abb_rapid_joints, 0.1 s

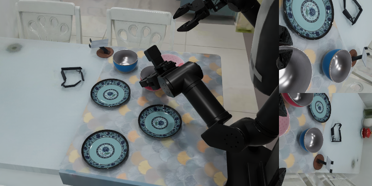R joints 19 -8 -28 -154 18 70 59, 376 -346 226, 80 19 -58, 26 -97 4, 92. L joints -24 12 -39 -104 39 61 14, 481 -100 90, 54 -53 -65, -64 -76 9, 6. Camera 343 879 995, 11 -70 -70, -99 -15 0
T_ROB_R: MoveAbsJ [19.0,-7.8,-28.4,-154.1,18.5,69.7,59.5], vmax, fine, tool0;
T_ROB_R: g_MoveTo 92.4;
T_ROB_L: MoveAbsJ [-23.8,12.0,-39.4,-104.0,38.6,60.9,14.3], vmax, fine, tool0;
T_ROB_L: g_MoveTo 5.9;

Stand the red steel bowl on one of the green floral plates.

T_ROB_L: MoveAbsJ [-23.9,13.0,-39.0,-104.4,38.9,60.8,13.7], vmax, fine, tool0;
T_ROB_L: g_MoveTo 0.0;
